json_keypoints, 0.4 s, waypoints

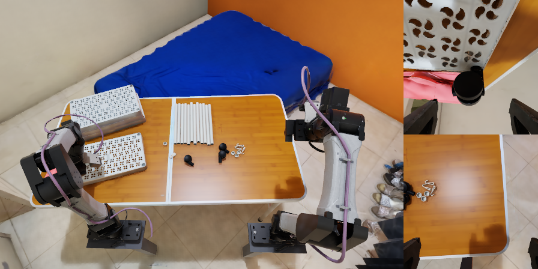R 274 -354 313, 47 0 -88, -2 -100 -1, 90. L 206 511 99, -26 40 -88, -87 -48 3, 61. Camera -137 -37 947, 53 2 -85, 2 -100 -1
{"right": {"points": [218.4, -354.5, 419.4, 275.3, -299.2, 314.0, 273.2, -408.8, 312.4]}, "left": {"points": [237.2, 462.5, 204.1, 170.7, 491.2, 100.0, 241.9, 530.5, 97.3]}}

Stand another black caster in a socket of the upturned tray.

{"right": {"points": [218.3, -354.4, 419.4, 275.2, -299.0, 314.1, 273.2, -408.6, 312.4]}, "left": {"points": [263.4, 374.9, 237.3, 208.9, 379.6, 122.8, 289.8, 391.5, 114.3]}}
